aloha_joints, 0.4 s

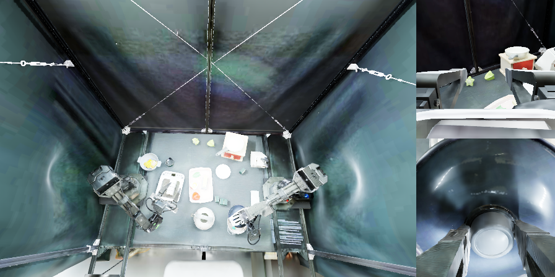R joints 28 -7 25 1 69 -83, -146 -193 133, -1 0 -100, -38 93 1, 25. L joints -46 1 37 78 104 -126, -22 161 244, 88 -48 0, -48 -87 -9, 50. Camera -218 7 1238, 44 -1 -90, 2 -100 2
[-0.810, 0.014, 0.651, 1.361, 1.808, -2.198, 0.76, 0.489, -0.114, 0.445, 0.010, 1.209, -1.450, 0.39]

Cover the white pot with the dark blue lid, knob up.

[-0.810, 0.014, 0.651, 1.361, 1.808, -2.198, 0.77, 0.524, -0.079, 0.417, 0.007, 1.200, -1.426, 0.29]
